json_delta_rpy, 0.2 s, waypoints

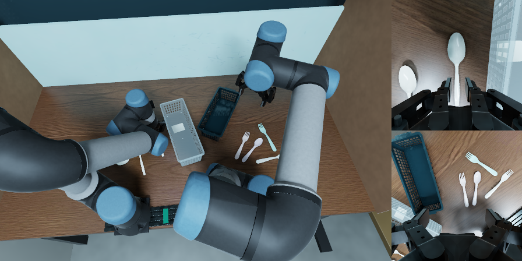R 333 -259 318, 0 0 -100, -68 -74 0, 85. L 348 150 75, 2 -7 -100, 27 -96 8, 22. Camera -194 -14 992, 52 -3 -86, -8 -100 -2

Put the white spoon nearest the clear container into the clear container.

{"right": {"position": {"x": -0.1, "y": 0.0, "z": -0.2}}, "left": {"position": {"x": -3.0, "y": 1.0, "z": -3.1}, "rotation": {"roll": 0.2, "pitch": 0.4, "yaw": 0.1}}}
